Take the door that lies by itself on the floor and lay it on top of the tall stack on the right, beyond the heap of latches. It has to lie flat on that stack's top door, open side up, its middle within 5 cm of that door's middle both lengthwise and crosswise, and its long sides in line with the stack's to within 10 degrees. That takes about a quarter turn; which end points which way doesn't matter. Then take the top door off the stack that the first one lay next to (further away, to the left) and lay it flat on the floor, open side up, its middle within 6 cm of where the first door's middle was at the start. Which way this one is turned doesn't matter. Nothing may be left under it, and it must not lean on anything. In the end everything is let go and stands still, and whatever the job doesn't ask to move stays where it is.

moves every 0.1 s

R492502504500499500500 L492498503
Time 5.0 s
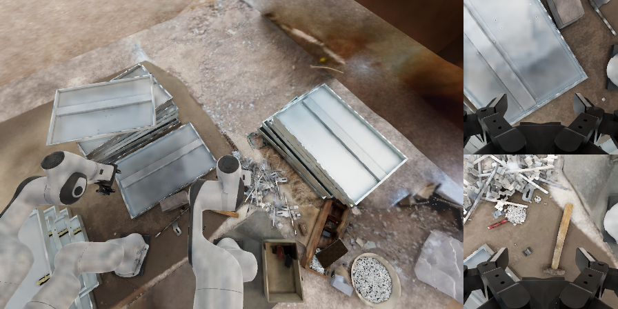C569 R499714290498600496498496400085e496626175 L357716295502600499499499400085e355632176

R484503508500498500500 L483497505
R467506516501495500500 L468494510
R451510524501493500500 L455493514500499501500
R435514532500492501500 L446492517
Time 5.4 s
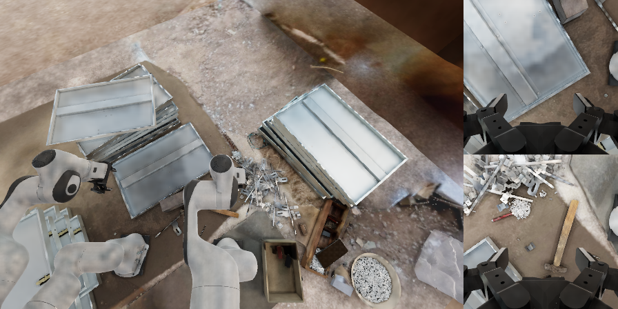C569 R492715293500600498504498400085e496625177 L350714297503600500501500400085e355632178

R426517537499491501500 L443492518
R422521540499491501500 L443492519499500501500
R421523542499491501500 L443492519498500502500
R420526543498491501500 L443492520
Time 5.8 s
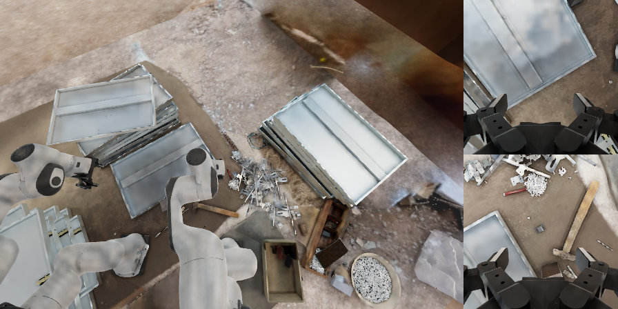C569 R471719302500600501515501401085e495621190 L334711302503600501503501400085e354629184

R420527543498491501500 L443492520498500502500
R420530543498491501500 L443492519
R421532543498491502500 L443493519
R422534543498491501500 L442492518498500502500
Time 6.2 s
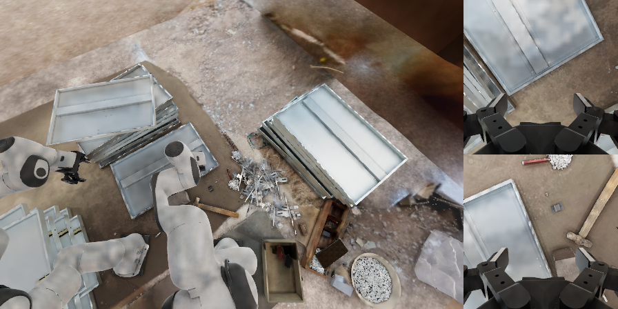C569 R448725312499600501526501403085e491619209 L318708307503600501504501400085e353627192

R424536543498491500500 L442492518498500502500
R425539544498491500500 L442492518497500502500
R424541544498491500500 L442492518497500502500
R425544544498491500500 L443492518497500502500
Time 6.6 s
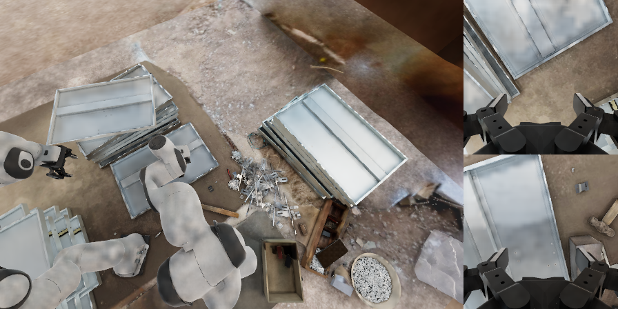C569 R428734322499600501536501407085e486622229 L303706312502600502506502400085e351625201

R425545544499491500500 L443492517497500501500
R425548543499491500500 L451493515496501501500
R425549543499492500500 L459495512496501500500
R425551543499492500500 L475497508497501499500
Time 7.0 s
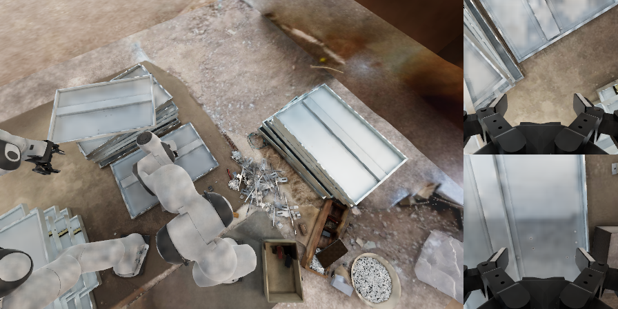C569 R408745332499600500546501411085e478631249 L288703316499600501507501400085e348624210

R425551543499492500500 L487499505497501499500
R431549541499492499500 L496500502498501498500
R437547539499493498500 L500500500498501498500
R452539533499495497500 L501500499499501498500
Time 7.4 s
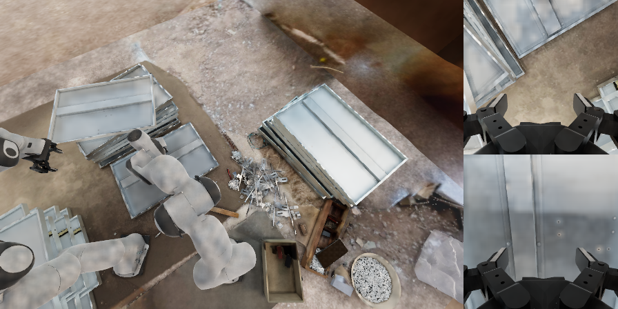C569 R388757340497600500553502416085e468645263 L286703317499600499508500400085e348624213

R462531528499496497500
R477521520499498497500
R488512515500499497500
R496507510
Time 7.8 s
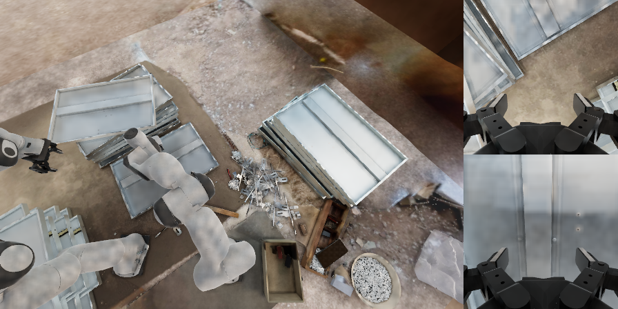C569 R380762345497600499555501416085e463655268 L286703317500600499507499400085e348624214

R499504507500499497500
R501504504500499497500
R501505503500499497500
R500505502
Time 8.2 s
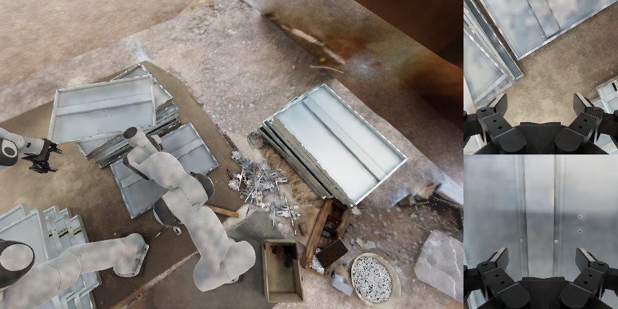C569 R380762346498600500555501417085e462656269 L286703317500600499507499400085e348624214

R499505501
R499503501
hold
hold
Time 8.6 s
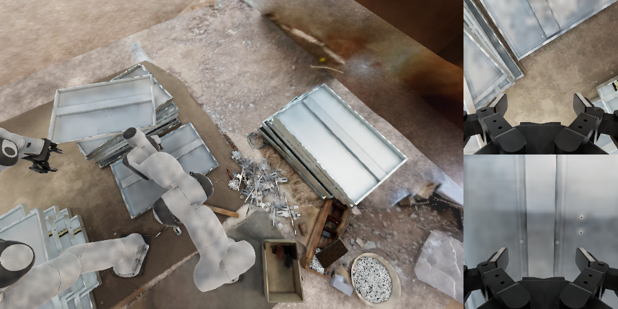C569 R380764346499600500556500417085e461657269 L286703317500600499507499400085e348624214

R501498500
R501498500
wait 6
R501506499
R501514499499500499500
R500528499498500499500
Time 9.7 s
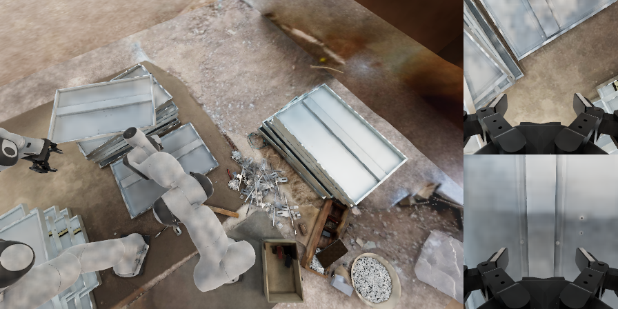C569 R380765346500600499556500417085e461658270 L286703317500600499507499400085e348624214

R498542500497500498500
R496551501497500498500
R493555504497500499500
R492549505
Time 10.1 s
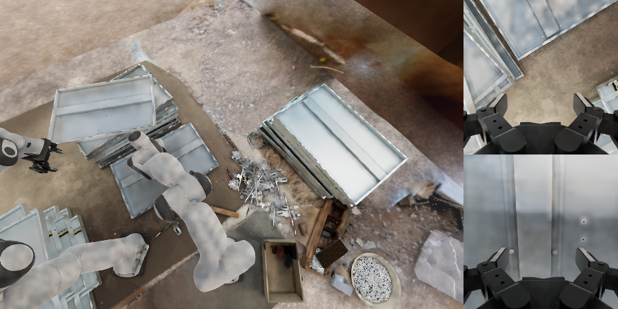C569 R382777345503600495555494417085e458664272 L286703317500600499507499400085e348624214

R491541507
R491531508
R490524509
R491515509503499502500
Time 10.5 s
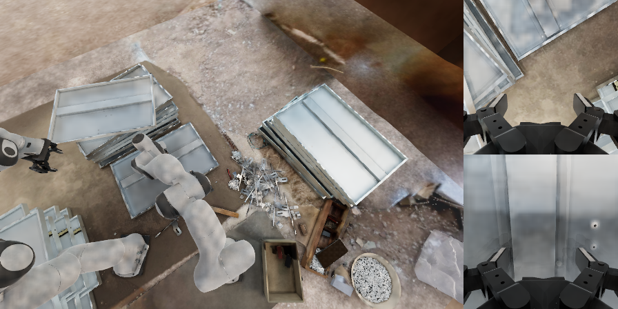C569 R382786345504600493555492417085e457671274 L286703317500600499507499400085e348624214

R491509508503499502500
R492506508503499502500
R492504507502500502500
R492504506502500502460
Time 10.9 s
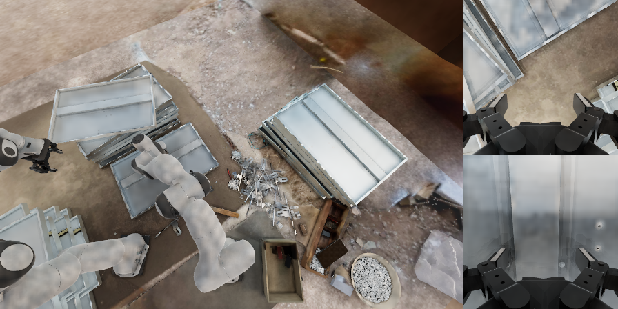C569 R381787345504600493555493417083e456672275 L286703317500600499507499400085e348624214

R493505506502500502460
R494505504502500502460
R496504503501500501460
R498503501500500501460
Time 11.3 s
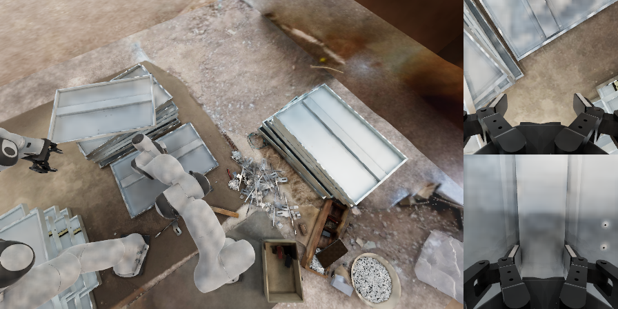C569 R379787347502600495555495417053e455673275 L286703317500600499507499400085e348624214

R499504499500500500460
R499504499500500500460
R499504499500500500460
R499504499
R499504499
R499504499
R499504499
R500497499
R501489499
R502478500501499501490
R504468500
R507456501
R510443502502499502490
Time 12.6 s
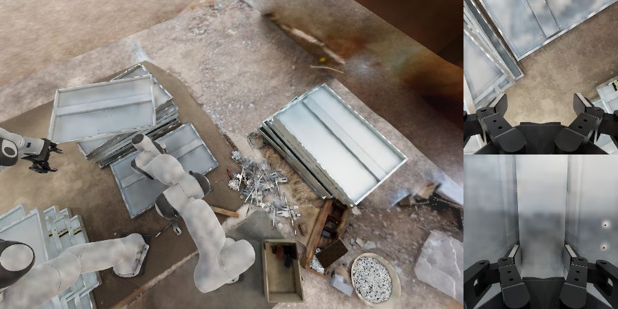C569 R380787347502600496556495417053e456672274 L286703317500600499507499400085e348624214

R515430505
R520419506
R521420504
R521424499
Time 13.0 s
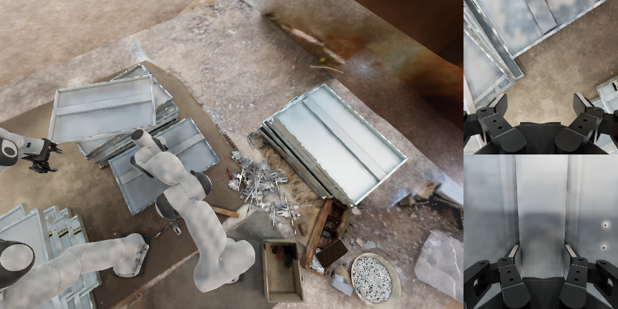C569 R382777352501600499556499417053e458667274 L286703317500600499507499400085e348624214

R517439492
R512451487
R508460485497500500490
R506464485497500501490
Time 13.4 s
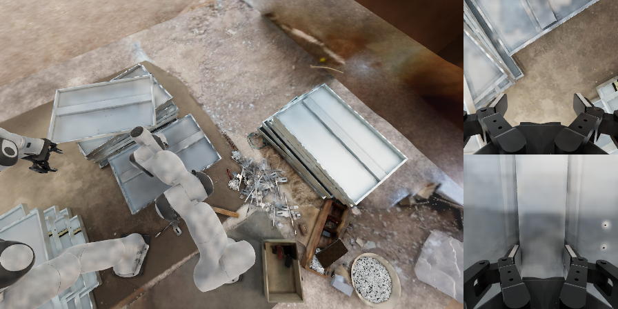C569 R385772352501600499556499417053e460663273 L286703317500600499507499400085e348624214

R505463486497500501490
R504462490
R503463496
R501467502
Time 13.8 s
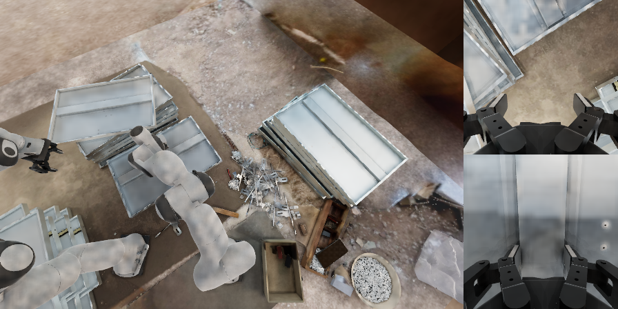C569 R386768348502600495556495417053e462659271 L286703317500600499507499400085e348624214

R500475506503500501490
R499485506
R498496504
R498504502
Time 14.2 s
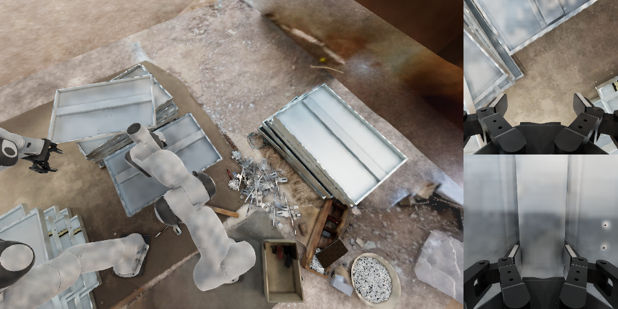C569 R387761349501600497556497417053e463655269 L286703317500600499507499400085e348624214

R498507502
R498506502
R497504504
R496503505
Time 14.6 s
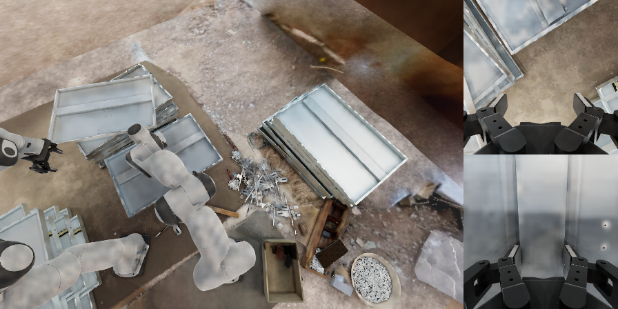C569 R387762348502600496556496418053e463655269 L286703317500600499507499400085e348624214

R496502506
R496501506
R496501506
R496500506
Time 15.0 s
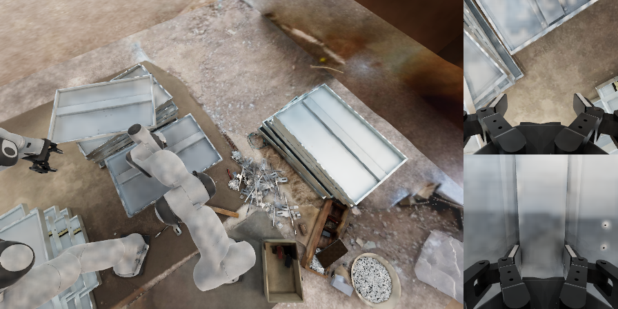C569 R387763348501600497556497417053e463656270 L286703317500600499507499400085e348624214

R497500505
R498500503
hold
hold
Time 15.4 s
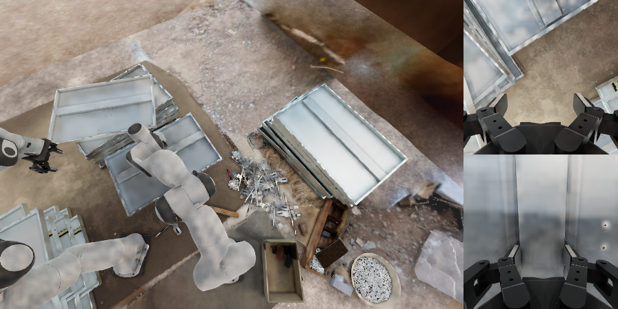C569 R386763350500600497556497417053e463657270 L286703317500600499507499400085e348624214

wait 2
R509497495
R518495492
R537489484
R556482476500499499490
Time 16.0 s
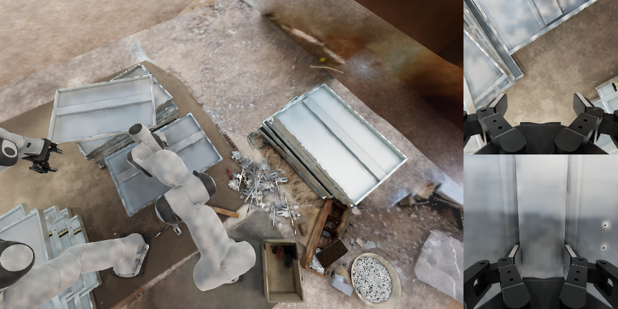C569 R388763349500600498556498417053e465655269 L286703317500600499507499400085e348624214

R576474466500498499490
R589468457
R595462452499497500490
R596459449
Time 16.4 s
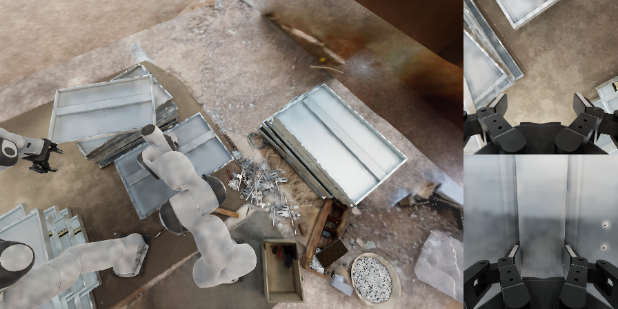C569 R409756345500600498558498418053e475642262 L286703317500600499507499400085e348624214

R591451457499497500490
R585444466500497500490
R575435480500496500490
R567428491500496499490
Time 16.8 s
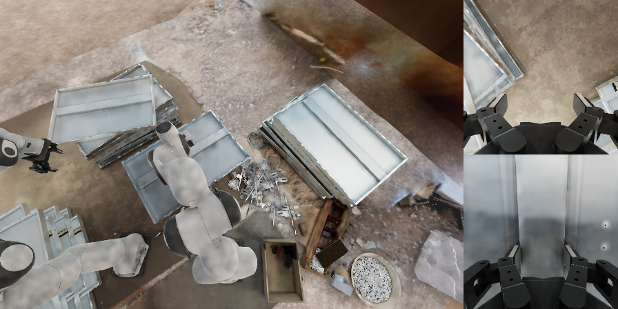C569 R431741342500600498560498420053e485629249 L286703317500600499507499400085e348624214

R562425498499496499490
R558425504499496499490
R560428508498495499490
R561431513498494500490
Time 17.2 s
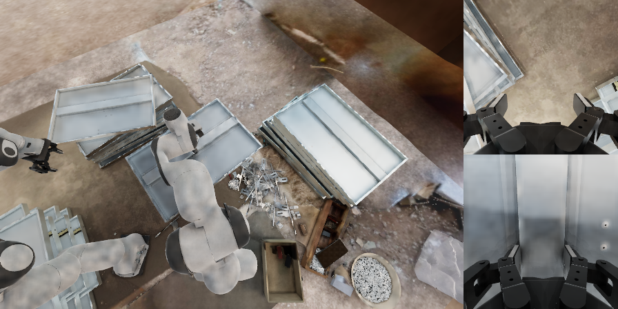C569 R448720346501600499564499423053e489624239 L286703317500600499507499400085e348624214

R567438516498492500490
R571445518498489500490
R577456519498486500490
R580465520497484501490
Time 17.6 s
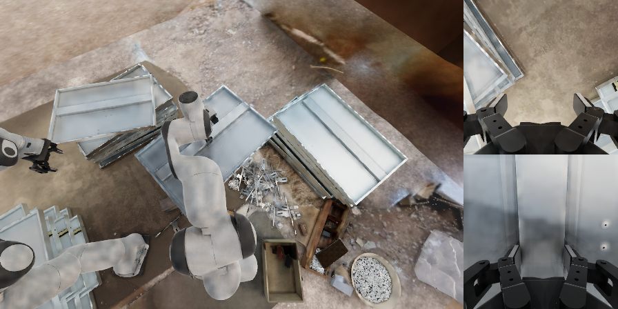C569 R468705353502600500572499431053e493623237 L286703317500600499507499400085e348624214

R583476520497481501490
R584485521497479501490
R585492523497477501490
R584496525497477501490
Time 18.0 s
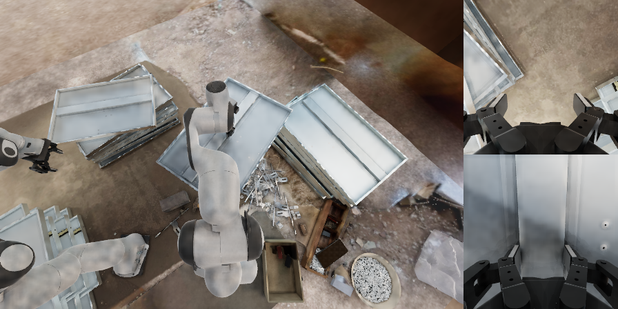C569 R493700360502600500585498447053e498624240 L286703317500600499507499400085e348624214

R584497526497477500490
R585496526497477500490
R586495524498476500490
R589494521498476500490
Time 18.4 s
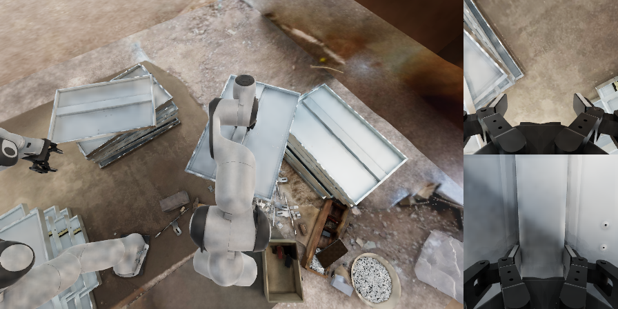C569 R518699367502600500595498469053e504627247 L286703317500600499507499400085e348624214

R591495514498476500490
R592496508498476500490
R592497501498477500490
R591498495498477500490
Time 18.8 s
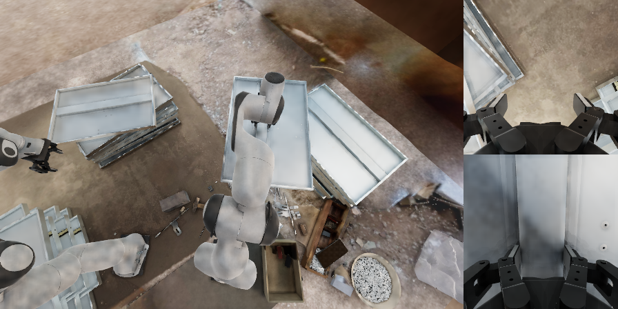C569 R545699369502600500600498493053e511632252 L286703317500600499507499400085e348624214

R590499488498478500490
R589500482499478500490
R587501477499479500490
R586501474499479500490
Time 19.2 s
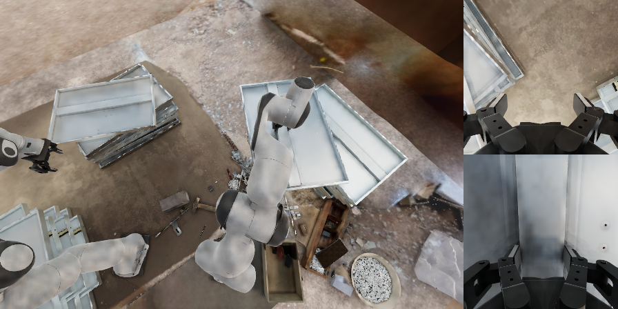C569 R571700363503600500599497515053e519635254 L286703317500600499507499400085e348624214

R586501473499479501490
R585501473499479501490
R585501473500479501490
R586502474500479501490
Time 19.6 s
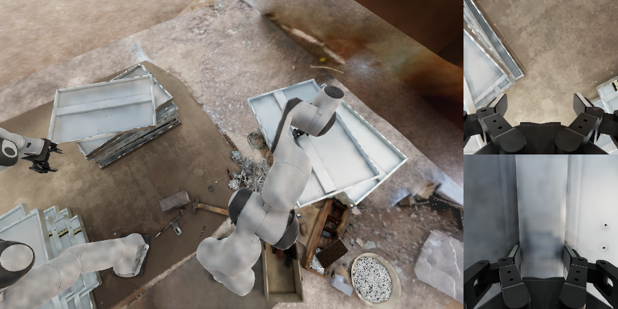C569 R596702354504600499593497536053e528638254 L286703317500600499507499400085e348624214

R584502475500480501490 L501501508500500500460
R582502476500481501490 L503501517500499500460
R572508485501484501490 L505503530500497499464
R563513493501488501490 L506504541499496499474
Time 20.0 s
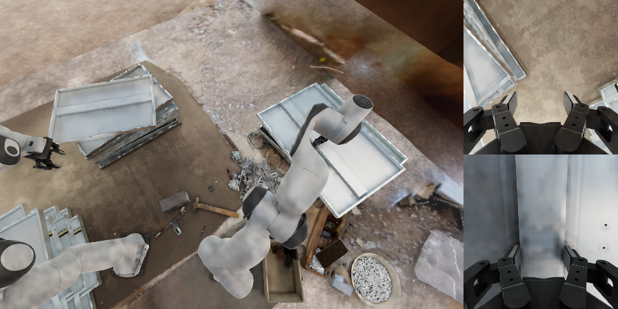C569 R618704346504600499585497553053e538646256 L288703320499600500508500400056e348624216

R548522505501492501490 L505505550499496499484
R537529514501496501490 L505506555499496498494
R526530516 L505506557499495498500
R520529514 L504506557499495498500
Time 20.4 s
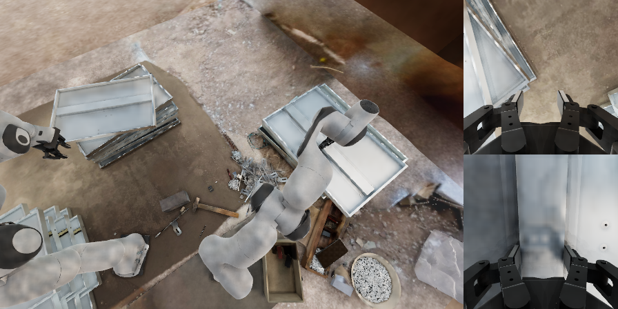C569 R628713348503600499582498557053e545657260 L290705332498600499511499401045e347625226

R514523509 L504506557499495498500
R511516505 L504505556499495497500
R509507503 L505505556499495497500
R509506502 L506505555499495497500
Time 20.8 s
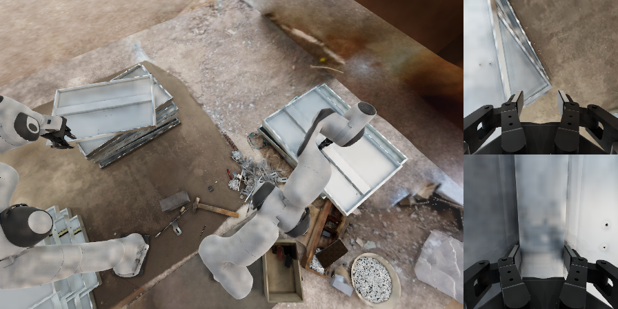C569 R629717349502600499582499557053e547661262 L291706347498600501516501401045e346628238

R509506502502500499521 L507505554498495497500
R509506502502500499521 L508506553498495496500
R508498501502500500521 L509506553497495496500
R504494498500500501514 L508506553497496496500
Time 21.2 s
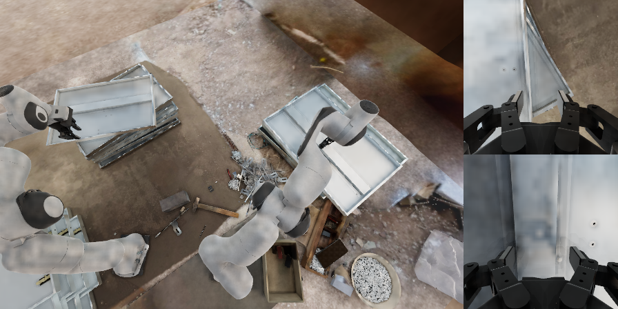C569 R630712351505600502582495557072e547661262 L293707360498600501520502402045e345633249

R497488492498499503505 L508506548497496496500
R490481487497498505500 L507506543497497497500
R478480480496498506476 L505505530497498496500
R478491481496499506476 L504504519498499496500
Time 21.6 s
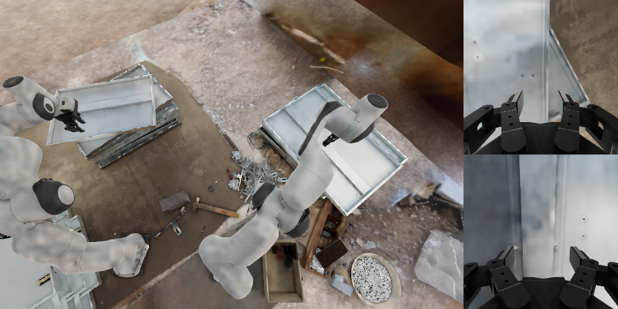C569 R629701349505600503581494559066e546659261 L295708371497600501523501403045e345638259

R468491474496499506480 L503503511498499496500
R458499466496500506490 L503502506498499496500
R449502459495500506500 L503501503498500496500
R451507460496500505500 L503502503498500495500
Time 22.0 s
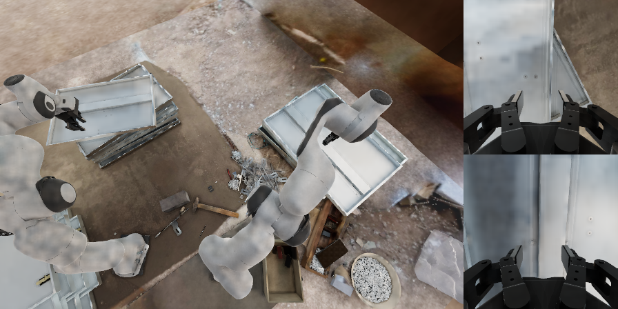C569 R621692345504600502580495560050e540648256 L295708372498600500524501403045e344640261

R455513462496501505500 L502503503498500496500
R467520469497501504500 L500502503
R477526476497502504500 L500502503
R485530483497502504500
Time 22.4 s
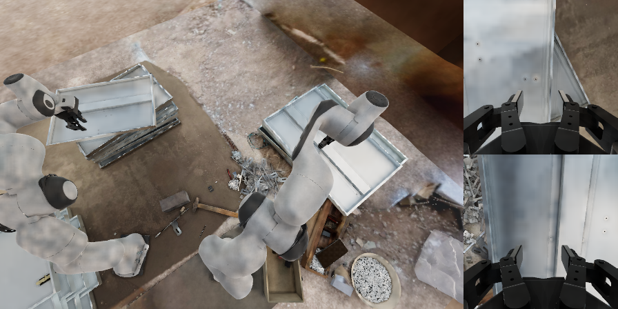C569 R614689339503600501579497561050e533638249 L295709373501600499525498403045e344641263

R490530487497502504500
R492529490498502503500 L500498499
R494527491498502503500 L500498498
R493525490498502503500 L500499498
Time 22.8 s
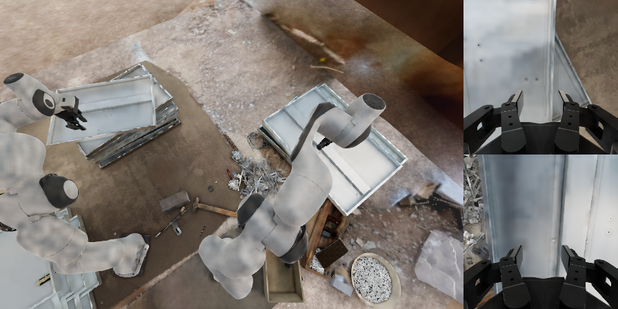C569 R613691338503600501580497560050e532636248 L295708373501600499524498403045e343642263

R493522490497502504500 L501500498
R494518492498501503500 L501500498
R495512495 L501500498
R497507498 L501500498
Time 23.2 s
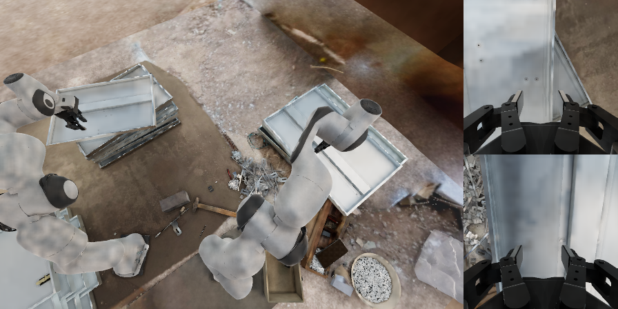C569 R612696336501600499581500559050e532636247 L295708373501600499524498403045e343642263

R498502500 L501500498
L501500498
R501498501 L501500498
R502498501 L501500498
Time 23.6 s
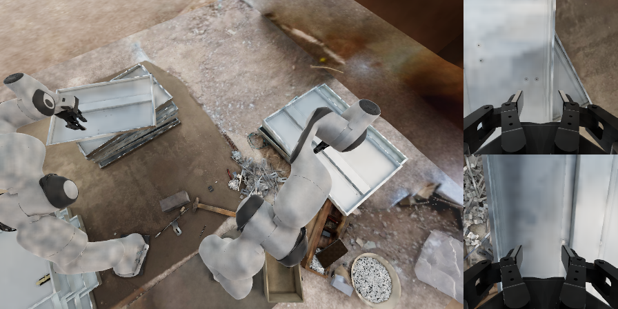C569 R611696336500600499580500559050e532635246 L295708373501600499524498403045e343642263

R502499501 L501500498
R502500501 L501500498
R501500501
hold
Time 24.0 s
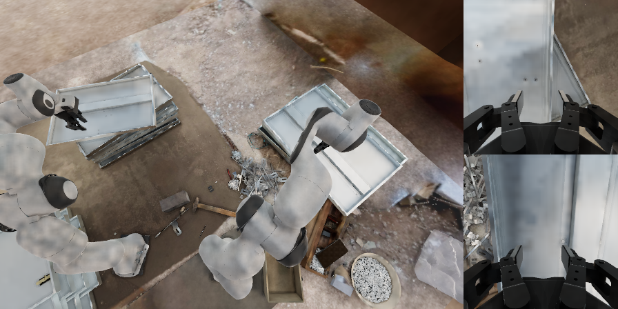C569 R611696336500600499581500559050e532635246 L295708373501600498524498403045e343641263

hold
hold
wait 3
R494503496 L504506500
R487506491 L508512499
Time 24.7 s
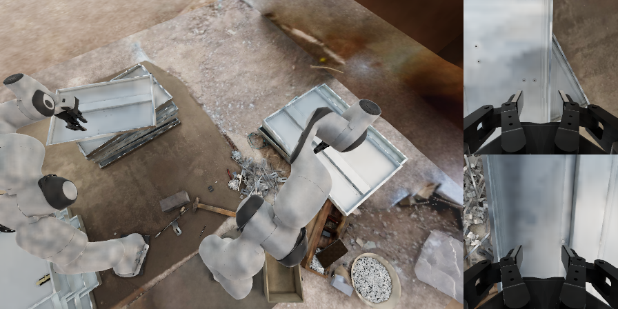C569 R611696336500600499580500559050e531635245 L296709372502600498524498403045e344641262

R472513480 L517524496
R457518469 L525533494
R448524462 L526540493
R444527457 L525543492
